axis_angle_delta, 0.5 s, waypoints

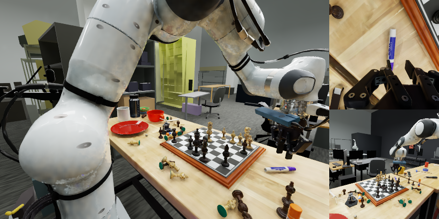R 607 -267 75, 1 0 -100, 63 78 0, 35. Camera -39 -310 370, 64 73 -25, 75 -66 0

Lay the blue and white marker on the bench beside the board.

position: -1.0 -0.3 -6.3; rotation: 0.12 0.97 0.22 1.1; gripper: 3.6
